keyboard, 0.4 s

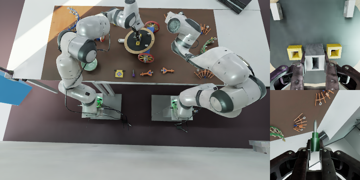R 349 819 713, 45 65 62, -34 -52 78, 18. L 29 1038 735, 17 98 -8, -23 -4 -97, 33. Camera 1142, 0 97 25, 100 0 0

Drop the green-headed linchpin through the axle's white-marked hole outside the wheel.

R> a1 f11 s20 k4 q11 l11 x17 L> r1 w1 x33
